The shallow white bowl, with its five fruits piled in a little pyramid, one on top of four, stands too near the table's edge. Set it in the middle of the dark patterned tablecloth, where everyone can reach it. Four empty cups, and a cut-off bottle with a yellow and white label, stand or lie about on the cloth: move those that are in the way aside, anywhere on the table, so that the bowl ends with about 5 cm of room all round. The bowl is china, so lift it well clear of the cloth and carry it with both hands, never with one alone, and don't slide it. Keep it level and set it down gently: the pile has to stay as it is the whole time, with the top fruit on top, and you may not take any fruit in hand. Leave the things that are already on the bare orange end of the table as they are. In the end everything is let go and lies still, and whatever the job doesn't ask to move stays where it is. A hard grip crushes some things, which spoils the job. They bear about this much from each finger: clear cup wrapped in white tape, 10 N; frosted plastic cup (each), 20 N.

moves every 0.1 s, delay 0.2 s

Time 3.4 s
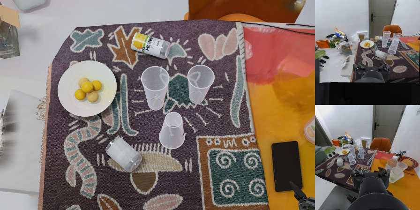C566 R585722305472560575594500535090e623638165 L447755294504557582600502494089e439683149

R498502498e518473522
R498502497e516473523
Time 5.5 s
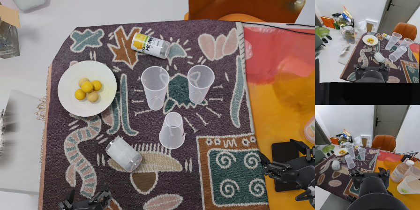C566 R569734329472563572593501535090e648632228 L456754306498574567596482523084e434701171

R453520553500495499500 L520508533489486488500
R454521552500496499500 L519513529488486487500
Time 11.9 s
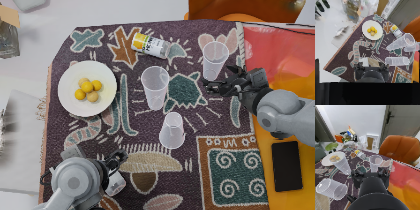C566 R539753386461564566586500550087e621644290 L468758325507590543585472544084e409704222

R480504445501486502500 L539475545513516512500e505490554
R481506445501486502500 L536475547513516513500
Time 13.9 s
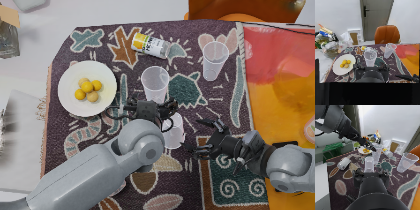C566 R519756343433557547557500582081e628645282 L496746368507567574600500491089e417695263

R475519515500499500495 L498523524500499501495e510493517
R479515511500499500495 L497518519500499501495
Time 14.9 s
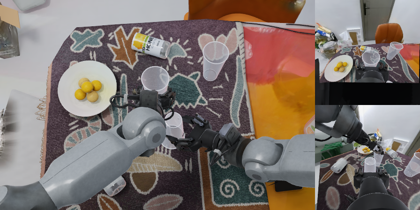C566 R508764350433557547557500582065e617652291 L497757379506567574600500492073e423693269

R500500501500500500494 L500500500500500500495
R500500501500500500495 L500500500500500500495
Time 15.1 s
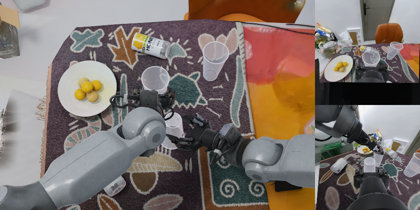C566 R508764350433557547557500582061e617652291 L497757379506567574600500492072e423693269

L500500500500500500506
hold
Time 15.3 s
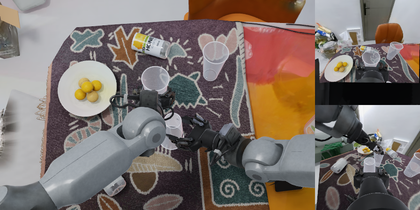C566 R508764350432557547557500582060e617652291 L497757379506567574600500492072e423693269

R500500502500501500506
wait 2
R500492501 L500490501
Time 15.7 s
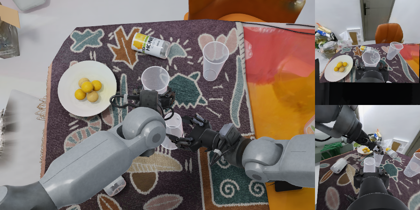C566 R508764350433557547557500582060e617652291 L497757379506567574600500492072e423693269

R501484501500501500500 L499481502
R508478508501504500500 L492477513
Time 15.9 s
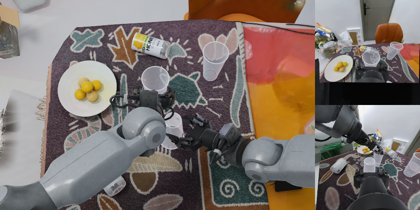C566 R508764350433557547557500582060e617652291 L497756379506567574600500492072e422693270

R516478513501505500500 L484481522
R529486521500507500500 L471490535
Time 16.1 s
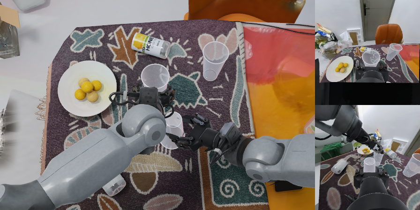C566 R509761350434558548558500581060e619650290 L497752380506567574600500492072e422691270

R540493528500508500500 L464497543e494478519
R548498532501509500500 L457500548e497476521
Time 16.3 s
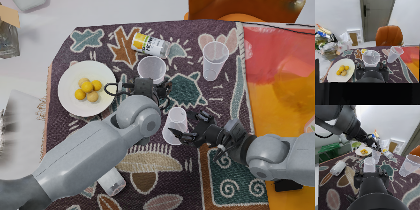C566 R513758353435558550561500579060e621648288 L494749385507567574600499491072e421689272

R550498535501510500500 L456500550
R550499534501510500500 L457501549
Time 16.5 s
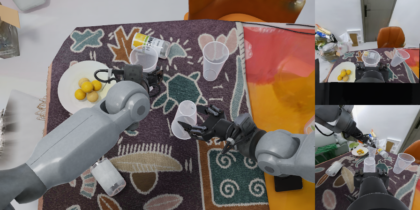C566 R523757359439557555567500574060e625647285 L485749397508567574600499491072e420684277

R550499534501510499500 L457501549
R545503529500509499500 L459503545
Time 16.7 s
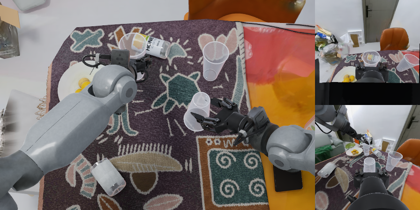C566 R530757364442557558570501571060e626646284 L479748404508567574600499491072e420680280

R538505525500507500500 L461504541
R524513516500505500500 L472514528
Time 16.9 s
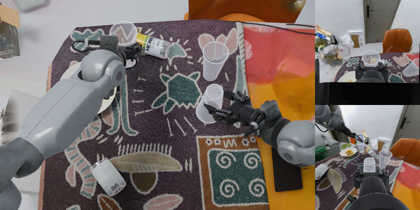C566 R540757370446557561575500566060e628646282 L472748414508567574600499490072e423677284

R514520509500504499500 L480521517
R503518501 L490522505
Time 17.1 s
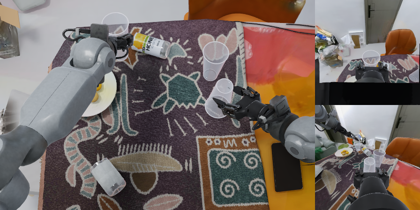C566 R546758375449557564578500563060e628646281 L466750422508567574600499491072e428674288

R499513500 L493516501
R499506501501500500520 L497508500500500501517
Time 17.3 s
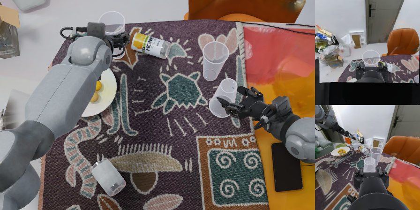C566 R549762376450558565579500561060e627648282 L464754424507567574600499491072e432673290

R499502501501500500520 L500505499500500501517
R500501500500500500515 L500502499500500500513
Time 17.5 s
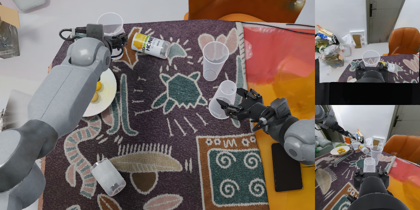C566 R549764376451558565580500561062e626649283 L463756425506567574600500492074e434673291

L501502499
L501502499
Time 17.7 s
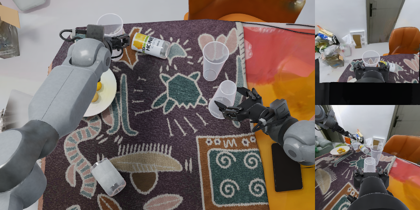C566 R549765376451557565580500561079e626650283 L463756425506566574600500492088e435673291

L500502499
L501502499
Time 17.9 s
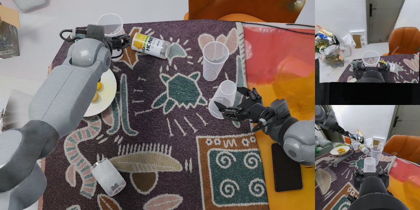C566 R549765376450557565580500561079e626650283 L463756425506567574600500492089e434674290

L501501499
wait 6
R500488500499501501500 L499493494500499499500
R500476500498502502500 L498486488500499498500
R491458502497503504500 L498478480500500495500
R484450503495505506500 L500473474500500493500
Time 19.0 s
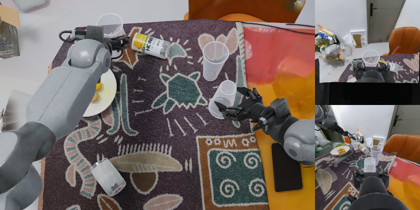C566 R548763375451558565580501560079e627648282 L462755423505567574600500493089e431674289

R463454504492508510460 L492482470500499491500
R449465503490509511460 L488492469500499489500
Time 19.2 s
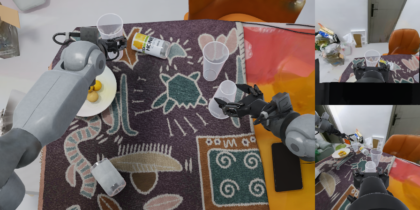C566 R547755375451560564582506557079e629645280 L460751418507567574600496494089e422675285

R434476499488508512460 L475510467499498487460
R429483500488509513477 L469518468500497486460
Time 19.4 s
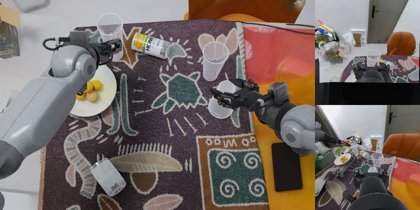C566 R540747376452561563585516550059e630643280 L457748412511567574599489495089e413676279

R427498499487510514489 L463524467499496486460
R428511496486510514500 L464524467499496485468
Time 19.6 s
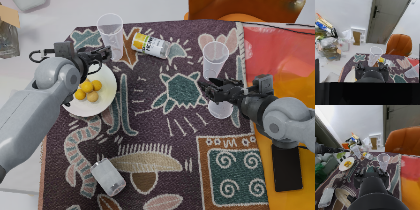C566 R528743377451562561587528541034e626644285 L452750406516566574598479497068e406678272

R433525497486510513500 L463523468499496485480
R435530498486509513500 L462525467499496486491
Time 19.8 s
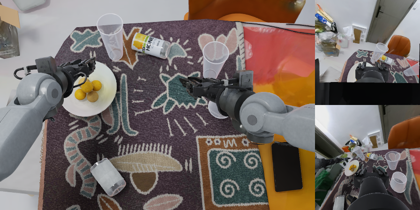C566 R514743377450563560586540531028e619648290 L444755399522564573595468500042e400679265

R440538497486509512500 L461525468499495486500
R442540497487510512500 L460525468499495486500
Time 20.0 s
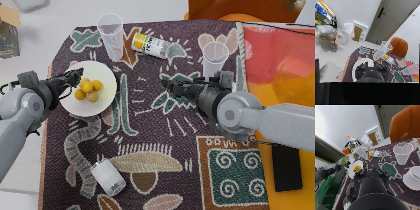C566 R501748377448564557584551519027e611654295 L437760392527562574591458502028e396680258

R447542496487509511500 L462523471499496488500
R450541496488508510500 L464521474499496490500
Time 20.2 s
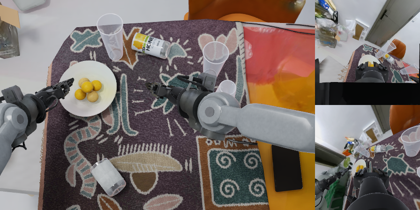C566 R490756378446564555580560508027e602662298 L430765386532559574585448505028e393681253

R463531498492507507500 L474515482499497492500
R473522496494504505500 L481512487499498495500
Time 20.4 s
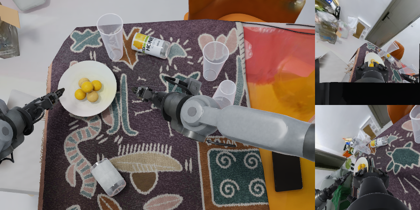C566 R480764378445565553575566497027e593669299 L423769380535557574580441507028e392682249

R486511498497502503500 L491505495
R497504500 L496502498
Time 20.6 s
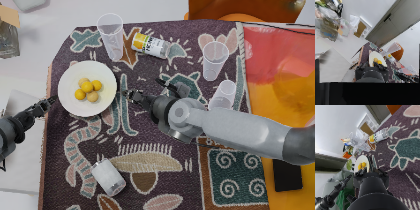C566 R473769377444565552571570490027e586674299 L418772376537556574577437509028e391682247

hold
hold
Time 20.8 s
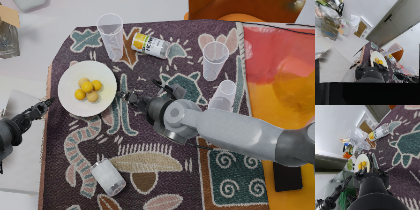C566 R471771377443565551570571488027e584676299 L417773375537555575576436510028e391682246

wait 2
R494507506 L503505509
R488514511 L507510517
R483518512 L511513522
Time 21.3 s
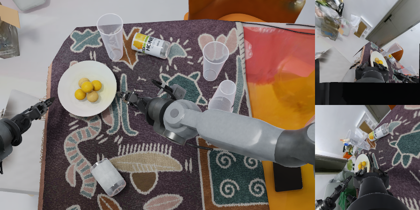C566 R471772378443565551570571488027e582677299 L417774376537555575576436510028e393683248

R480519512 L509515522
R483517511500500500494 L505514519500499500494
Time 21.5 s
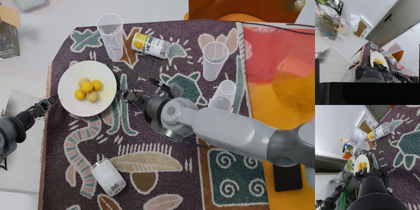C566 R469775380444565552570571488027e578678299 L419776379538555575576436509028e396684251

R485514509500500500494 L503511516500499500494
R491508504500500500489 L499506509500499501489
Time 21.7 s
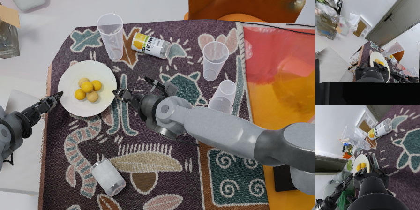C566 R466778383443564551570571488027e572680299 L422778383538555575576435509027e400686256

R496502501500500500489 L498502503500500501489
R499500500500500500489 L498500501500500501489
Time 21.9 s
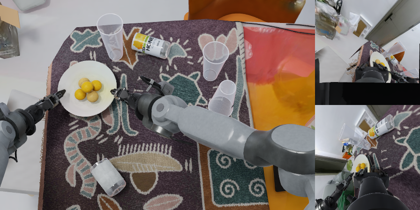C566 R463781385443564552570571488022e568681299 L423780386538555575575435510021e404687260

R500500500500500500492 L499499502500500501492
R500500500500500500493 L500499502500500500494
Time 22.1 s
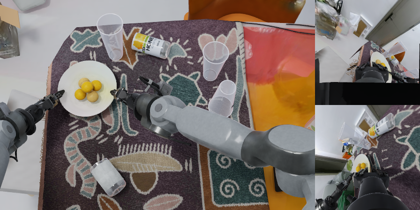C566 R463781385443564552570571488012e567681298 L422781386537555575576435510012e405687260

hold
hold
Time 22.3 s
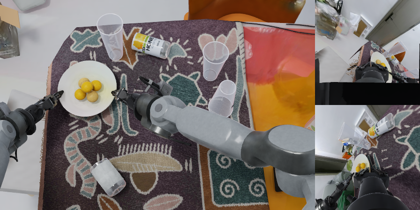C566 R463781385444565551570571488007e567681298 L422781386537555575576435510007e405687260

hold
hold
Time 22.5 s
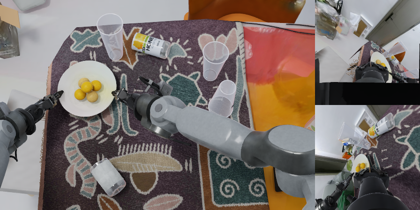C566 R463781385444565551570571488007e567681298 L422781386537555575576435510007e405687260

R499494501 L500494501
R499489501 L500489501
R499478502 L500478501
R500472502 L501472501
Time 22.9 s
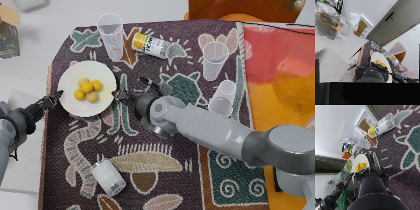C566 R463780384444565551570570488007e568681299 L422780386537556574576436510007e404687260

R502466503 L504466501
R505465502 L506465500
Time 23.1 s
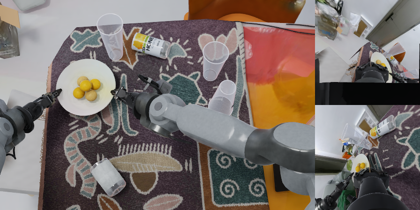C566 R462776384444565551570570488007e570679299 L422776386537556574576436511006e400685258

R513469500 L514469497
R519473497 L521473495
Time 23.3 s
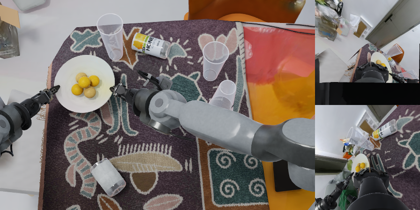C566 R462770384444565551570570488007e574677301 L422770386536556574576436511006e396683255

R531484492 L532483490501501500505
R538490490 L539489487
